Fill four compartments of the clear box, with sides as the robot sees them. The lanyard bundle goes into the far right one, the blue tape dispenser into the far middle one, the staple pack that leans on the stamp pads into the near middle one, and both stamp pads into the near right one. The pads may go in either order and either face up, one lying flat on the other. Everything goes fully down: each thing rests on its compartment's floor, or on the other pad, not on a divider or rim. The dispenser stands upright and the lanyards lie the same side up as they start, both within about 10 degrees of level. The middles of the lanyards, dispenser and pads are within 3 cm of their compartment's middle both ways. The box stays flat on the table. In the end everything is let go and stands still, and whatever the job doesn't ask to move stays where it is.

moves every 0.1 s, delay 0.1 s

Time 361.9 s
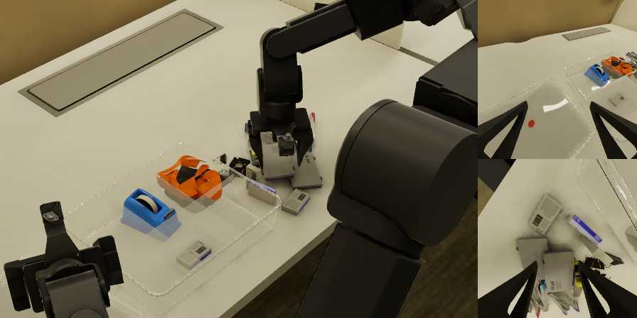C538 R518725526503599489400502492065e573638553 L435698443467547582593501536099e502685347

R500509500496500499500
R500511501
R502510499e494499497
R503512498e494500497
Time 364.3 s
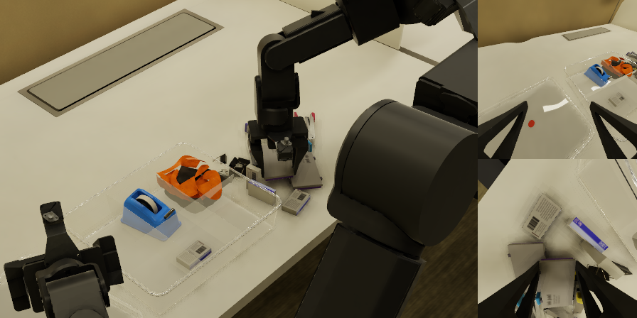C538 R517730525504599483400502491055e570638551 L435698443467547582593501536099e502685347

R500500500500500500489
R500500500500500500489
R502490500
R504480500
R502467501
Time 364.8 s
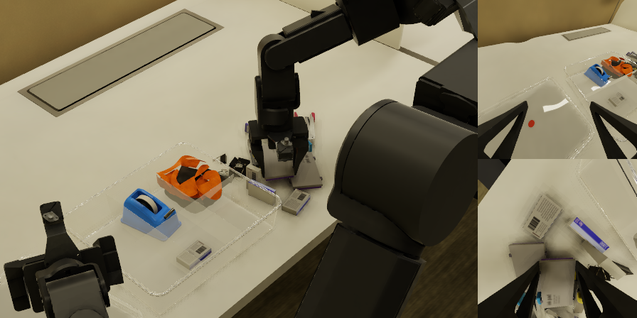C538 R518730524505598483400504491055e570637552 L435698443467547582593501536099e502685347

R498458506
R495452510501501503490
R496454507e506462506
R496461498500498502490e501465502
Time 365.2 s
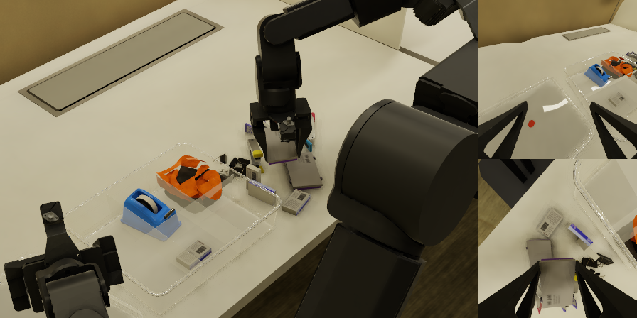C538 R518717523506598482401504491055e571630553 L435698443467547582593501536099e502685347

R498467496501495501490
R496479482498488500490
R493486473497482500490
R485489461496480502490e473488483
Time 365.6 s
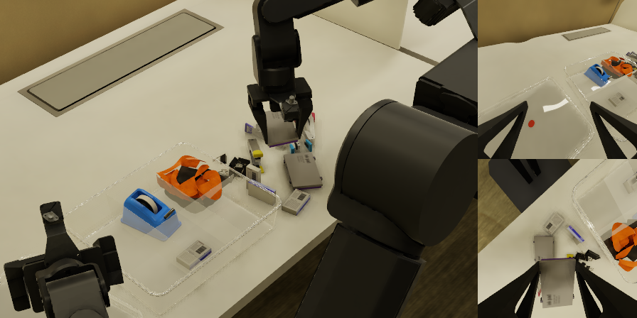C538 R518707521509598483402505480055e569622552 L435698443467547582593501536099e502685347

R486492456495480502490e469484479
R496493477500487500490
R494493480500488500490
R493495475498484500490
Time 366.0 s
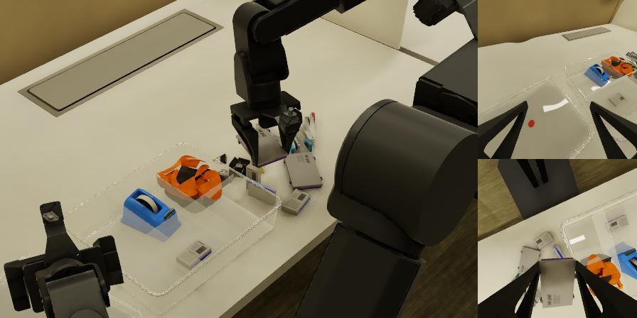C538 R513706507512597480409502459055e559619545 L435698443467547582593501536099e502685347

R493494475498488500490e479482481
R493493473499486500490e476478477
R493493482501485500490
R494495480499489501490
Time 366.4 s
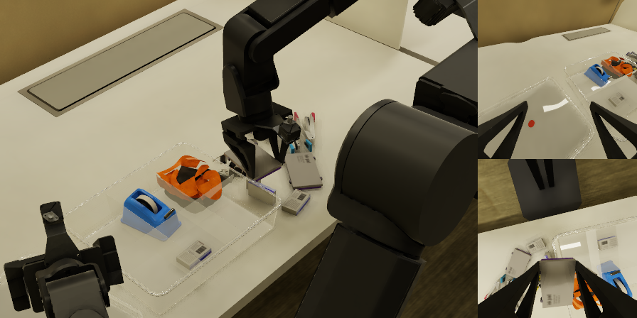C538 R510706498517596479418502442055e551616539 L435698443467547582593501536099e502685347

R496499481499489500490
R497500487499488500490
R496499486500489500490
R497496493501494500490
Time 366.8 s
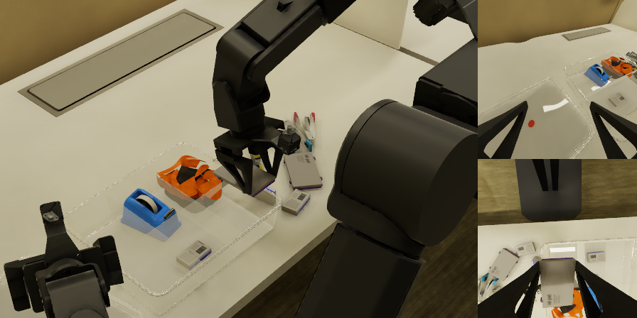C538 R508707490520596479429500430055e545614533 L435698443467547582593501536099e502685347

R498500499
R498503503
R498505501e501509503
R498505500e501511503
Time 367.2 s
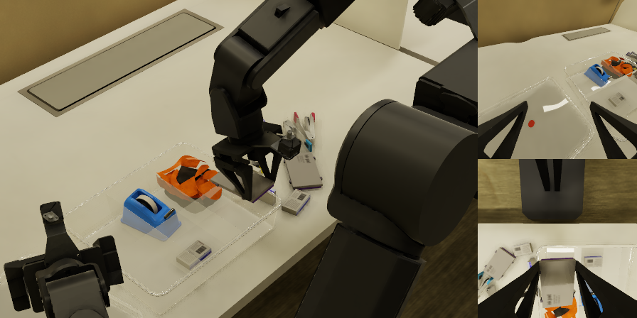C538 R507708489521596482432501427055e543614530 L435698443467547582593501536099e502685347

R500506494
R498504496
R496503499
R497502498
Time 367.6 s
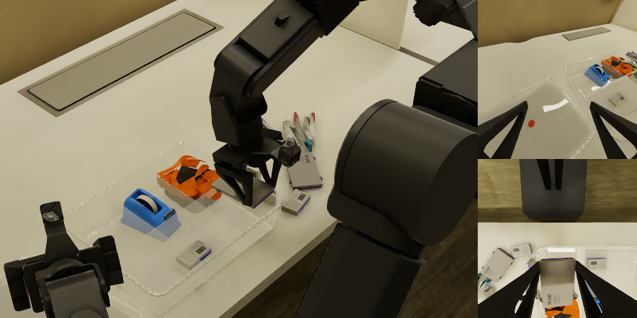C538 R508711488521596482432502427055e543618530 L435698443467547582593501536099e502685347

R499500498
R498498499
R498498500
R498498500
R498498499
R499498499
R499498499
R499498499
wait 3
R498502500
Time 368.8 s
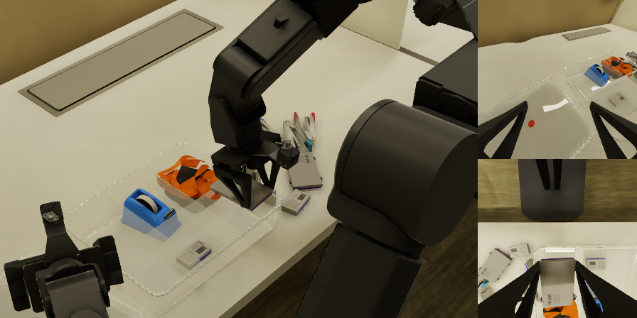C538 R507711488521596481431501427055e542619530 L435698443467547582593501536099e502685347

R495505501500499500490
R496513502
R499520503
R504527503
R504527502e501527501
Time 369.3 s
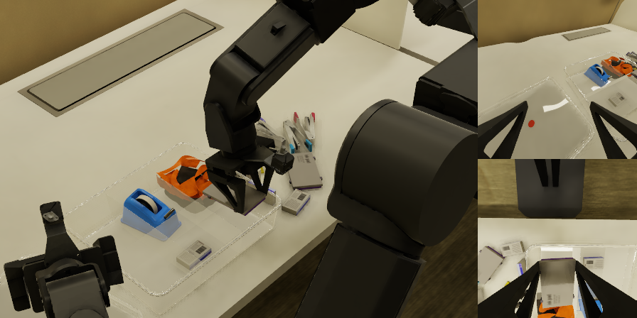C538 R504715487519596481432499426055e541621529 L435698443467547582593501536099e502685347

R503520501e502523502
R503516497498502499490
R501511502
R499510505
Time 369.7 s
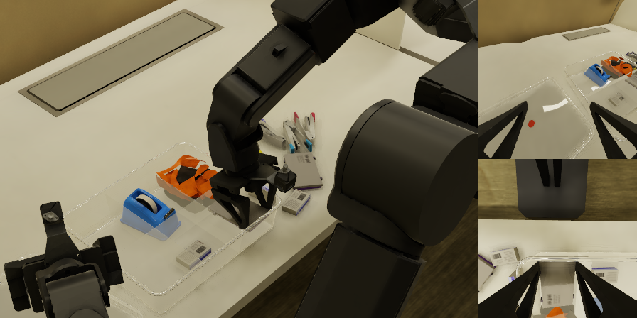C538 R506723487521596481433500426055e541629528 L435698443467547582593501536099e502685347

R501511504
R503510502
R503509502e503513502
R502510502e503514502
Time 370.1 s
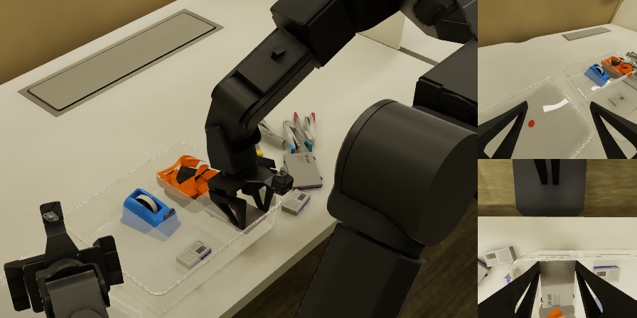C538 R505725488520596482432500426055e541631528 L435698443467547582593501536099e502685347

R503511498
R502507502
R501503504
R501502504
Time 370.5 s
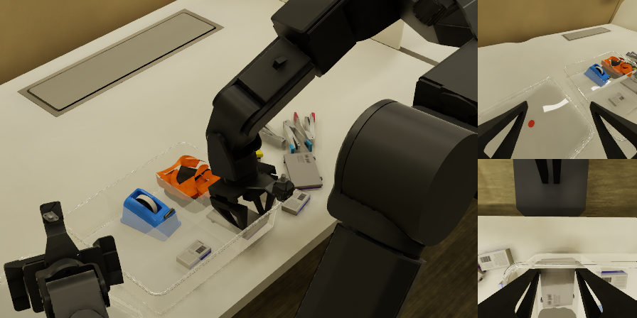C538 R505728487520596482432500426055e541634528 L435698443467547582593501536099e502685347

R501502504
R501502504
R501502504
R502502503
R502502502
R502502501
R501501502
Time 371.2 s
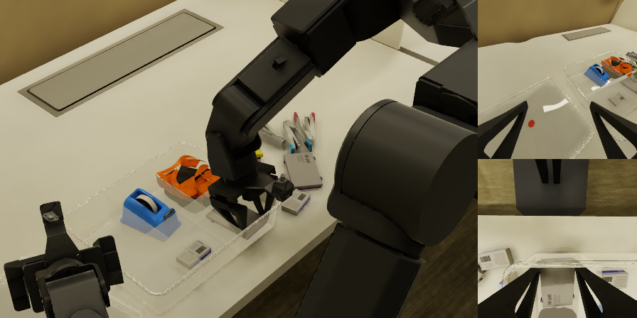C538 R505728488520596482432500427055e541634528 L435698443467547582593501536099e502685347

hold
hold
R500500501500500500514
R500500501500500500507
hold
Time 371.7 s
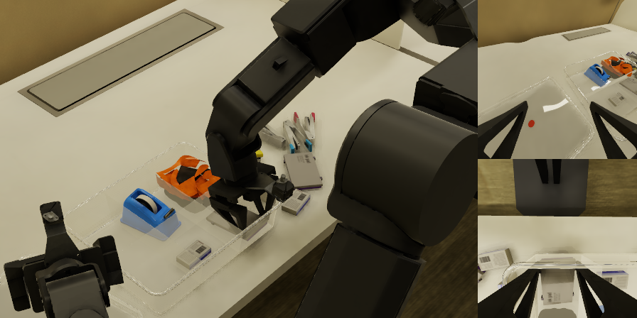C538 R505728487520596481432500426060e541634528 L435698443467547582593501536099e502685347

hold
hold
hold
R497491501
R495482502
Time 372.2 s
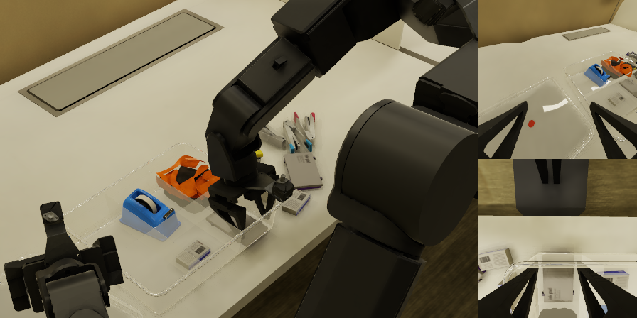C538 R505728487521596481432500426062e542633528 L435698443467547582593501536099e502685347

R496468501
R495456500
R501457505500502503500
R509464512501505502500
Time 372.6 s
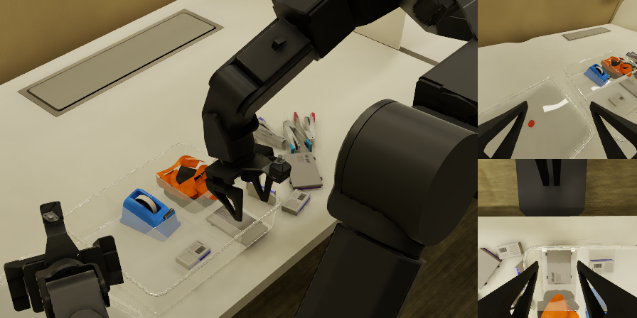C538 R504717489520596482431501428062e543627531 L435698443467547582593501536099e502685347

R517481522503510502511
R518492527505513504511
R514498514500508502506
R518504510499508501500e519503516
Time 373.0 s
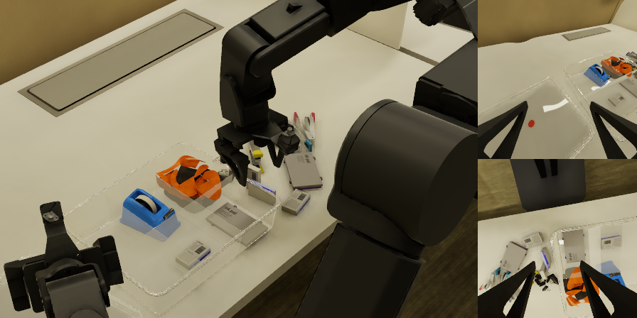C538 R509709501514598487420503440071e553626541 L435698443467547582593501536099e502685347

R516500518503511503500e522498517
R515499524505508501500
R516499527503511501500
R514498523504512503500
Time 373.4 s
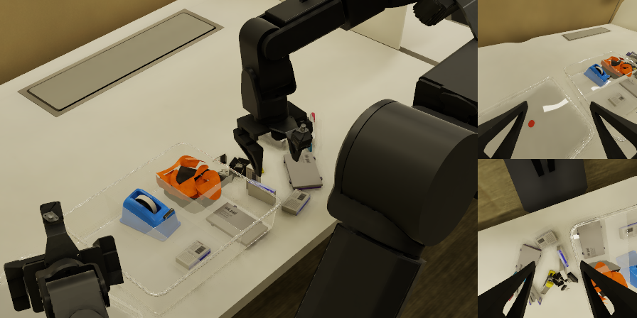C538 R516711509510599489412504453071e562628548 L435698443467547582593501536099e502685347

R514501516502509502500e516486511
R517502520502510502500e516479510
R520498528507510501500
R515497524504509502500
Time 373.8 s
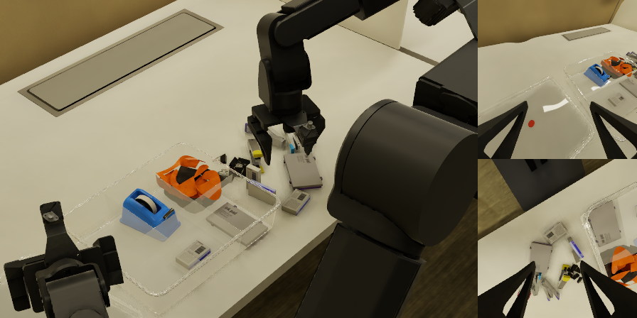C538 R521712517504600492405502469071e570625552 L435698443467547582593501536099e502685347

R519502523504510500500
R516502519504510502500
R514501516503507501500
R511506511501505500500
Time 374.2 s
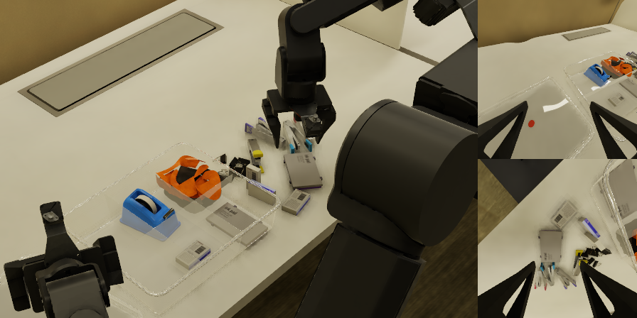C538 R526713527501600498401500485071e578624557 L435698443467547582593501536099e502685347

R506511505501501500500
R506512504501501500500
R508514500
R506513500
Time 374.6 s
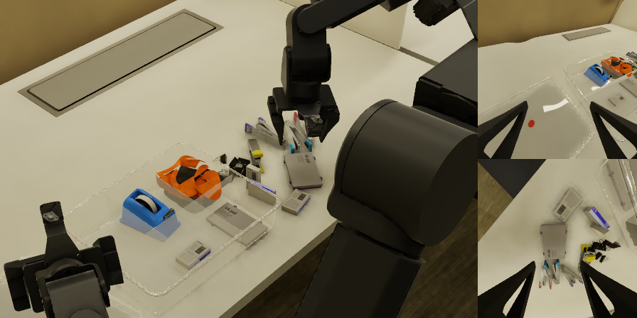C538 R528715530499600500401499488071e581625558 L435698443467547582593501536099e502685347

R503511499
R502510499
R502510498
R502510497
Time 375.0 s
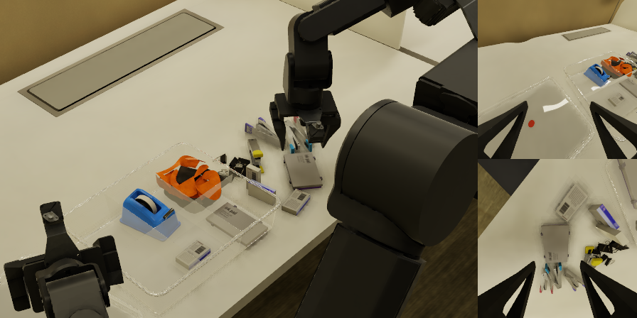C538 R528719531499600500401499489071e582628558 L435698443467547582593501536099e502685347

R502510497
R501507496
R501504496
R501502496
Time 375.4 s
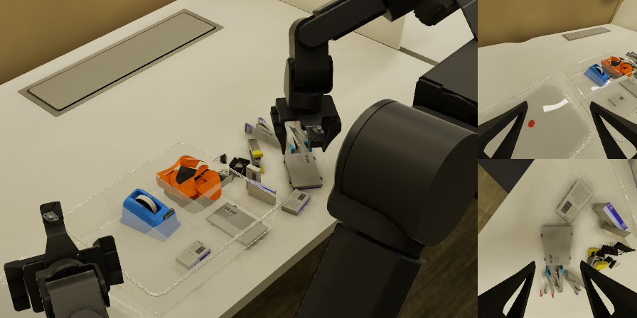C538 R529721531499600500401499489071e582629558 L435698443467547582593501536099e502685347

R501502496
R500502496
R500502496
R500502497
R500501497
R499501497
R499500497
R499500497
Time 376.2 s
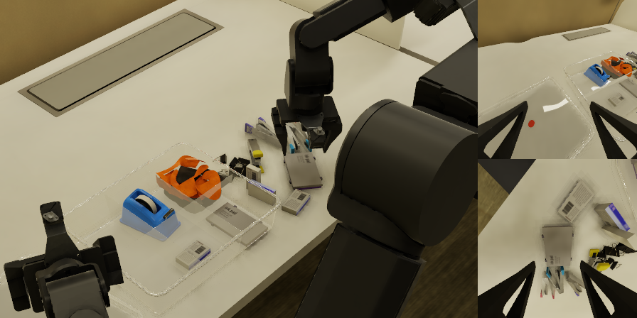C538 R529721531500600500401500489071e582630558 L435698443467547582593501536099e502685347

hold
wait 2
R500509499
R501516498500498500500
R503519498
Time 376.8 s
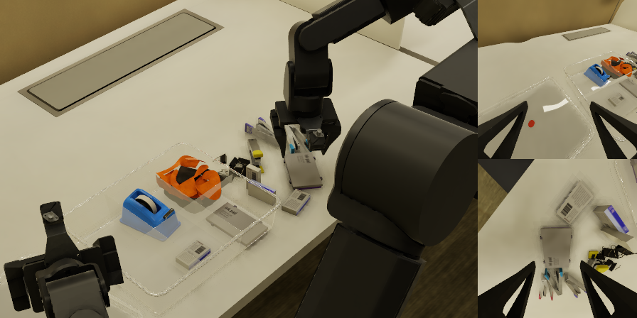C538 R529723530499600500401499488071e581631557 L435698443467547582593501536099e502685347

R502514499
R500510502
R499508503
R500508501
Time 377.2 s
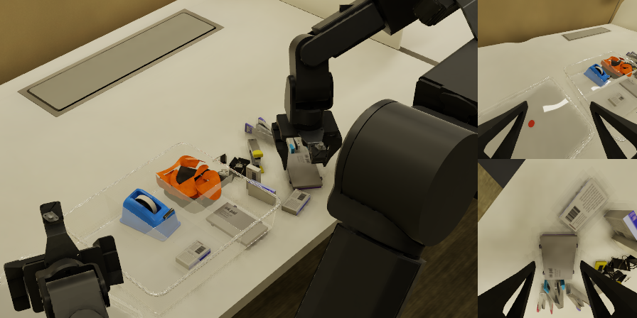C538 R530729529500600500401500487071e580634557 L435698443467547582593501536099e502685347

R500505501
R499505502
R498506504
R498506503
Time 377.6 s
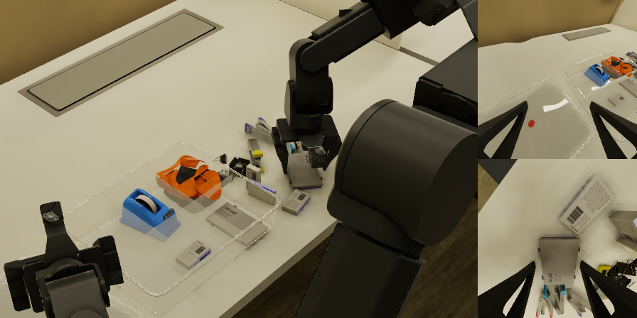C538 R530731529500600500401500487071e580636556 L435698443467547582593501536099e502685347

R499504502
R499501502
R499500502
R499500502
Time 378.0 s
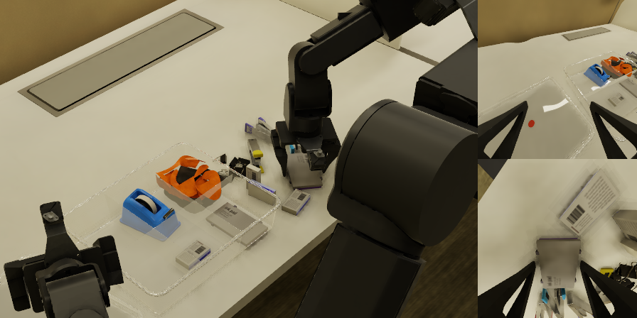C538 R529733530500600500401500487071e579637556 L435698443467547582593501536099e502685347

R499500502
R499500502
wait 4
R500499500500500500472
R500500500500500500472
R500500500500500500485
R500500500500500500489
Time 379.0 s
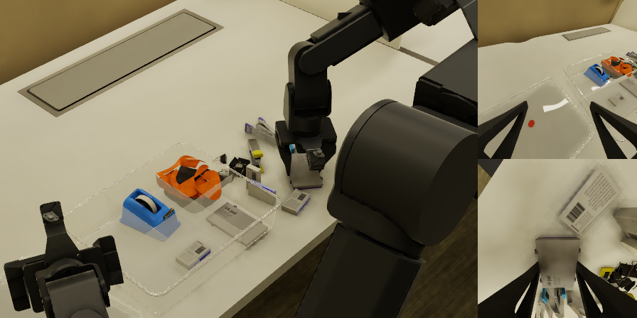C538 R529733530500600500401500487055e579637556 L435698443467547582593501536099e502685347

R500500500500500500489
R500500500500500500489
R499490501
R498480501
R497465501
R496452503
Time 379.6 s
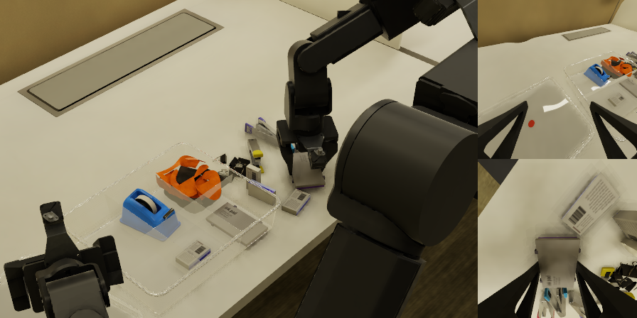C538 R530730529503600499401502487055e579635556 L435698443467547582593501536099e502685347

R491446499501499503490
R491447497501499503490
R484463487500491503490
R478476478500483502490
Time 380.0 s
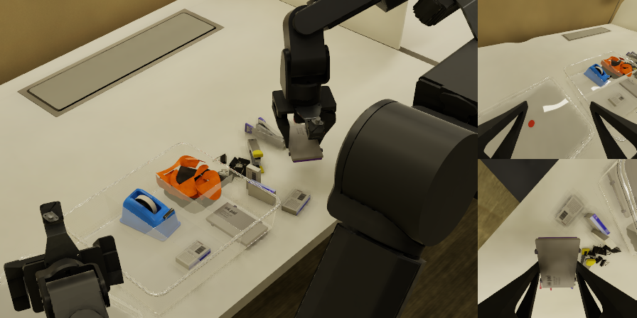C538 R527712528502600500401502485055e578624556 L435698443467547582593501536099e502685347

R473488467499482501490
R470493465499483502490
R478495475499488502490
R479497478499489501490e474491483
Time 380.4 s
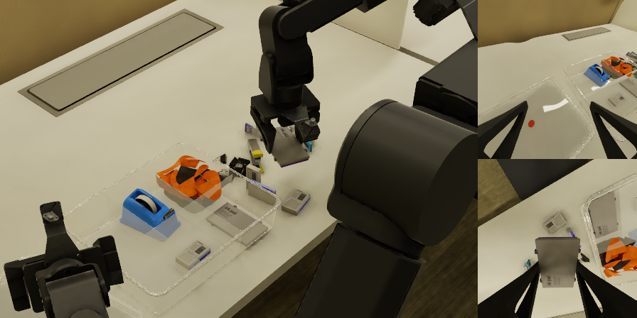C538 R518708517500600501408501461055e567622551 L435698443467547582593501536099e502685347

R478499475499487500490e469488479
R480496479502487500490
R477493479501488501490
R477496481501488501490
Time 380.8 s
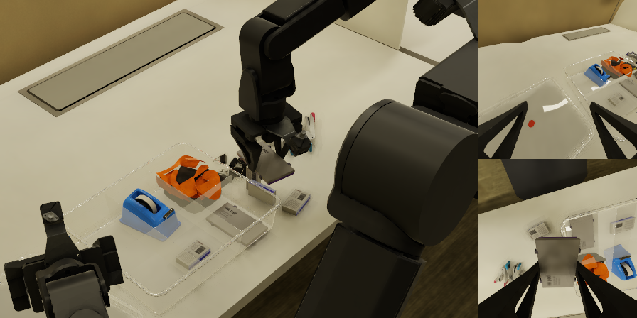C538 R510709506500600499417500445055e556620543 L435698443467547582593501536099e502685347

R479496481501489501490e474482475
R482497482501489500490e477482475
R484498492503490500490
R487500492501493501490
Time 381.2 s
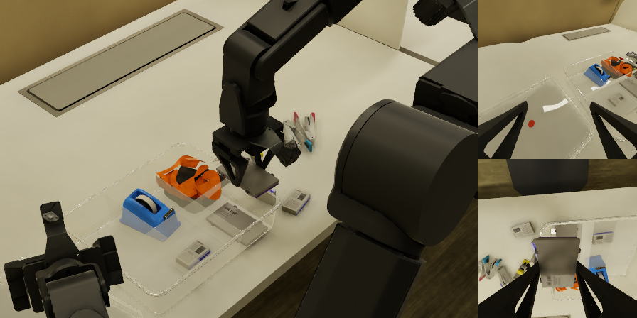C538 R502709498501600499427500431055e547616535 L435698443467547582593501536099e502685347

R491499495502495501490
R494501499
R495503502
R497506502
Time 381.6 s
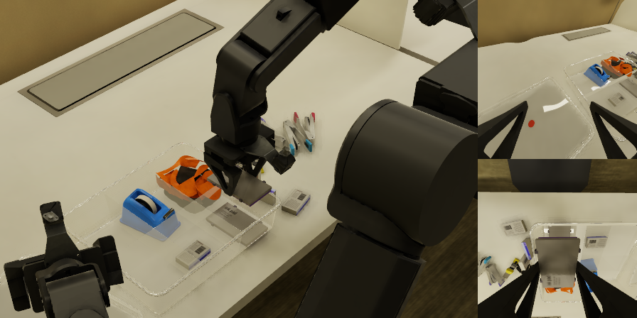C538 R499710495500600500432500427055e543615530 L435698443467547582593501536099e502685347

R498506501
R499508498
R500509498e500513501
R499508499e501513502
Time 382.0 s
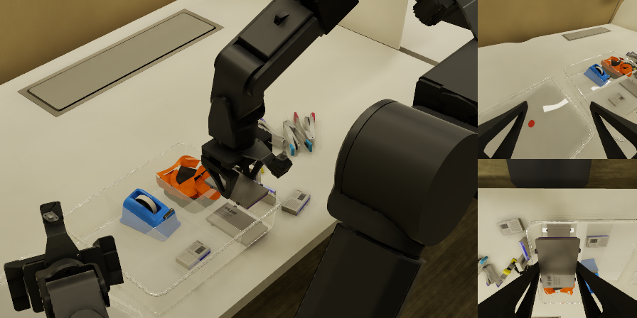C538 R498712495500600501432501427055e542617530 L435698443467547582593501536099e502685347

R500504497
R498499499
R497496500
R497496501
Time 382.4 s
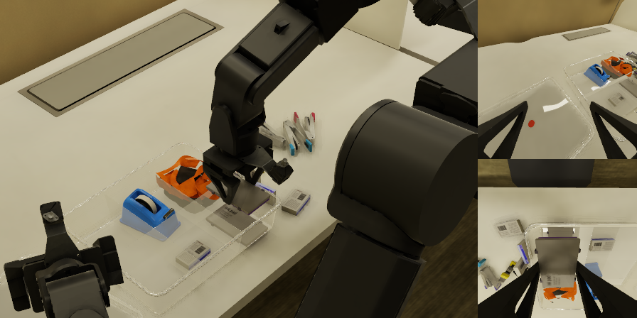C538 R499715495501600501432501427055e542620530 L435698443467547582593501536099e502685347

R498497500
R498497501
R499497501
R499498502
hold
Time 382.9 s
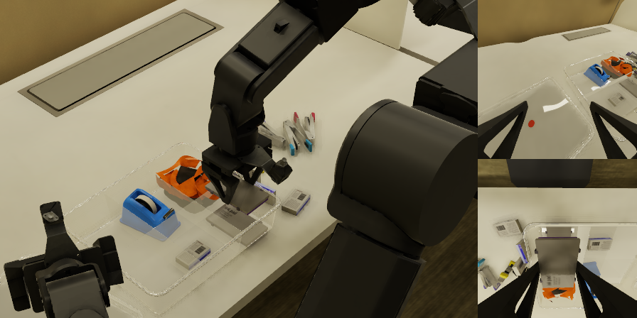C538 R498715494500600501432501427055e542620530 L435698443467547582593501536099e502685347

hold
R500507500
R500515500
R502523500
R504525499
R504522500
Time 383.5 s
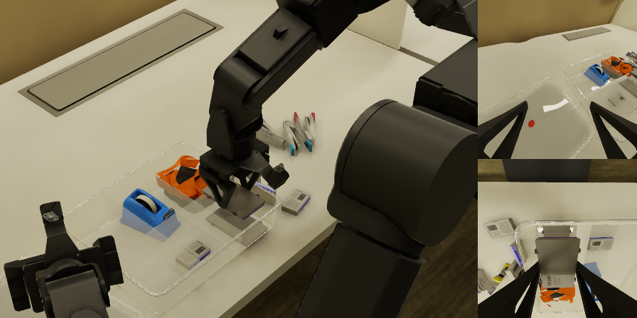C538 R497719495499600500431499427055e542623530 L435698443467547582593501536099e502685347

R502517499e500517498
R501514498e500517499
R502514494
R501509497
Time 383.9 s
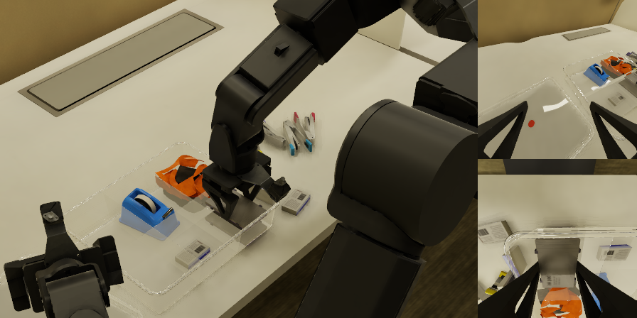C538 R498725496500600501431501427055e542629529 L435698443467547582593501536099e502685347

R499506498
R501508497
R502510497
R502511496
